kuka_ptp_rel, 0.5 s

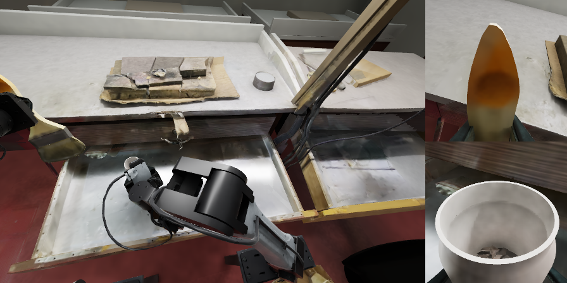R joints 58 136 53 64 30 10, 338 154 58, 85 43 -29, 45 -89 0, 54. L joints 18 73 57 -9 9 -6, 401 335 331, 90 14 -41, 22 -97 15, 25. Camera 45 0 629, 55 -20 -81, -20 -97 10

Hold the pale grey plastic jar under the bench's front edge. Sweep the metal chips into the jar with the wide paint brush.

R: PTP_REL {A1 -0.51, A2 4.91, A3 -2.79, A4 8.47, A5 -0.74, A6 -0.35}
R: GRIP(13.3)
L: PTP_REL {A1 -1.05, A2 11.74, A3 0.83, A4 -19.66, A5 -3.35, A6 3.17}
L: GRIP(0.0)
